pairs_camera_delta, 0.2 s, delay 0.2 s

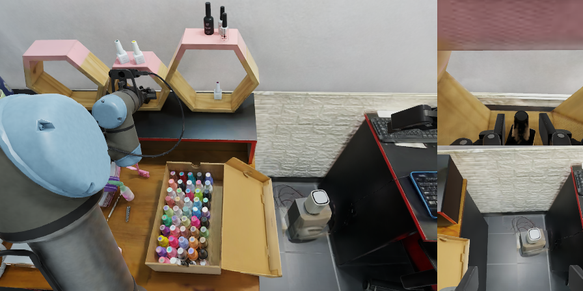R 372 -31 448, 2 14 99, 100 3 -3, 88. L -277 -199 852, -2 -40 91, 100 -3 1, 38. Camera 797, -1 -59 -81

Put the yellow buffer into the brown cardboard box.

L: position x=-32 y=+62 z=-54 rotation rx=-5.4 ry=-3.1 rz=-7.7 grip=-1
